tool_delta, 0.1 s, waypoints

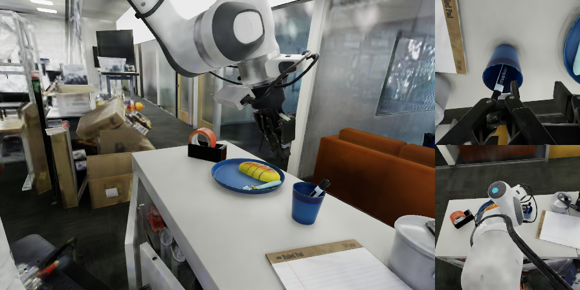R 156 176 511, 35 93 7, -31 5 95, 44. Camera 349, 2 32 95, 100 -5 0

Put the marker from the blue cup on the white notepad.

R470481520505493518500
